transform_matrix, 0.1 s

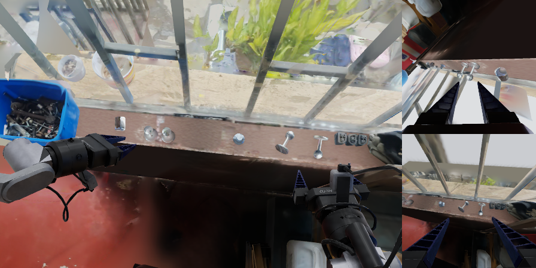R 436 -317 191, 78 21 -59, 28 -96 2, 103. L 417 198 93, 44 -53 -72, 36 84 -40, 46. Camera 240 -55 1071, 25 6 -97, 22 -97 0
right matrix: 0.565 0.278 0.777 0.436 0.179 -0.960 0.214 -0.317 0.805 0.018 -0.593 0.191; gripper: 0.103
left matrix: -0.822 0.361 0.440 0.417 0.087 0.843 -0.531 0.198 -0.563 -0.398 -0.725 0.093; gripper: 0.046

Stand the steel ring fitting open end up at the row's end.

left matrix: -0.920 0.205 0.335 0.433 0.061 0.918 -0.392 0.223 -0.387 -0.340 -0.857 0.103; gripper: 0.051
